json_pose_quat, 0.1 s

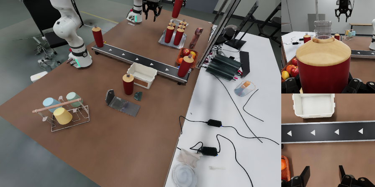R 487 -213 399, 0 0 -100, -100 -3 0, 60. L 544 377 346, 10 -96 -25, -99 -11 2, 77. Camera 835 -1113 772, -22 55 -81, 89 45 6
{"right": {"position": [0.487, -0.213, 0.399], "rotation": [0.000, 0.719, -0.695, 0.001], "gripper": 0.060}, "left": {"position": [0.544, 0.377, 0.346], "rotation": [0.413, 0.592, -0.525, 0.451], "gripper": 0.077}}

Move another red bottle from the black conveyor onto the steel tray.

{"right": {"position": [0.489, -0.212, 0.400], "rotation": [0.001, 0.718, -0.696, 0.001]}, "left": {"position": [0.535, 0.424, 0.342], "rotation": [0.410, 0.586, -0.534, 0.450], "gripper": 0.037}}
